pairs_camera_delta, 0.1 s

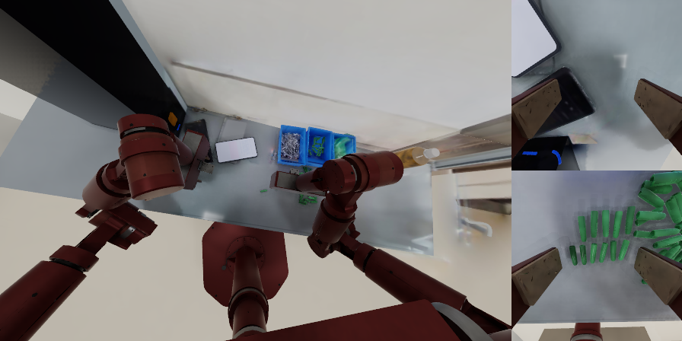R 109 59 513, -9 18 98, 98 19 5, 74. L -182 -6 479, -9 18 98, -27 94 -19, 74. Base. Head -8 80. Camera 531, 9 -18 -98

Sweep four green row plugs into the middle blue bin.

R: position x=+0 y=+1 z=+1 rotation rx=-0.1 ry=+0.2 rz=+0.6 | L: position x=+0 y=+0 z=+0 rotation rx=-0.1 ry=-0.1 rz=-0.1 | base forward=+0 left=+0 turn_left=+0.0
